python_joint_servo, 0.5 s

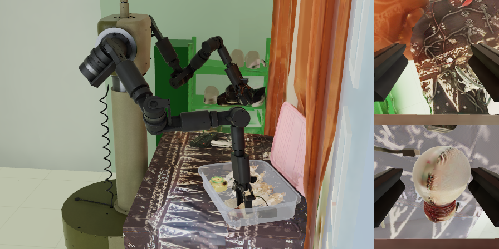R joints -46 51 54 -69 40 89 -8, 577 -526 37, 13 -17 -98, 32 -93 20, 67. L joints -119 -90 127 -110 -8 104 -21, 613 250 196, 48 -17 -86, -35 -94 0, 65. Torso joints 48. Base. Camera 494 -1930 864, -8 94 -34, 100 9 0
right.servo_j([-0.795, 0.888, 0.938, -1.198, 0.702, 1.554, -0.147])
right.gripper.move(0.067)
left.servo_j([-2.072, -1.567, 2.209, -1.926, -0.143, 1.810, -0.368])
left.gripper.move(0.065)
torso.move(0.048)
base.move(0.000, 0.000, 0.000)

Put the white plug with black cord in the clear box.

right.servo_j([-0.731, 0.865, 0.940, -1.309, 0.737, 1.694, -0.109])
right.gripper.move(0.070)
left.gripper.move(0.066)
